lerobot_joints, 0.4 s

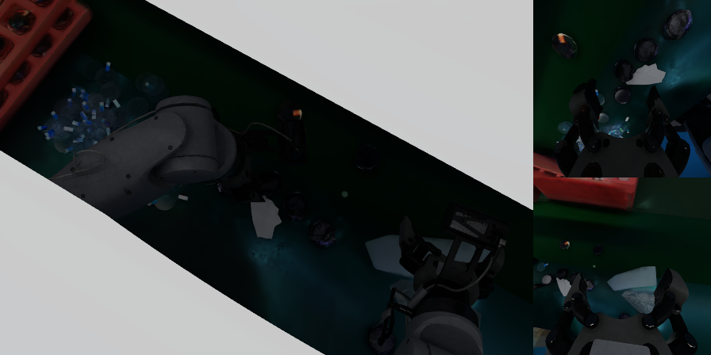R joints -90 -79 94 -127 -76 -4 64, 451 -251 221, 79 12 -60, 15 -99 0, 121. L joints 64 -83 -58 -91 70 -21 -81, 415 46 85, 22 -28 -93, -80 -60 -1, 80. Camera 249 -72 933, 20 11 -97, 51 -86 0
{"right_j1.pos": -90.0, "right_j2.pos": -78.5, "right_j3.pos": 93.7, "right_j4.pos": -126.6, "right_j5.pos": -75.7, "right_j6.pos": -3.6, "right_j7.pos": 64.1, "right_grip.pos": 100, "left_j1.pos": 63.5, "left_j2.pos": -82.8, "left_j3.pos": -58.4, "left_j4.pos": -91.2, "left_j5.pos": 69.7, "left_j6.pos": -21.4, "left_j7.pos": -80.6, "left_grip.pos": 66}

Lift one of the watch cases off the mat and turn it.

{"right_j1.pos": -90.0, "right_j2.pos": -78.5, "right_j3.pos": 93.7, "right_j4.pos": -126.6, "right_j5.pos": -75.7, "right_j6.pos": -3.6, "right_j7.pos": 64.1, "right_grip.pos": 100, "left_j1.pos": 60.0, "left_j2.pos": -82.8, "left_j3.pos": -55.9, "left_j4.pos": -86.4, "left_j5.pos": 68.0, "left_j6.pos": -22.8, "left_j7.pos": -80.8, "left_grip.pos": 65}
